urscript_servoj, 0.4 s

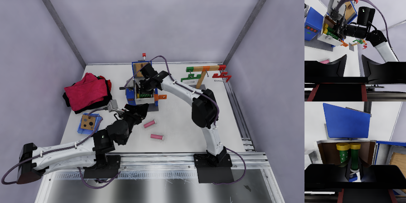R joints 42 125 110 -41 -11 -55, 401 68 128, 28 53 -80, 92 7 37, 22. L joints -69 49 31 10 -52 -65, 208 65 267, 95 -31 -9, -8 -51 86, 52. Camera -114 14 860, 51 1 -86, -1 -100 -2
servoj([0.7414, 2.1758, 1.9243, -0.7218, -0.1945, -0.9598]) # right
rq_move(187) # right
servoj([-1.2120, 0.8605, 0.5415, 0.1735, -0.9001, -1.1403]) # left
rq_move(99) # left

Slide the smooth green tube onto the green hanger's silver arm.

servoj([0.7419, 2.1162, 1.9246, -0.7251, -0.1941, -0.9595]) # right
rq_move(255) # right
servoj([-1.1269, 0.9481, 0.5493, 0.3014, -0.8769, -1.1675]) # left
rq_move(98) # left
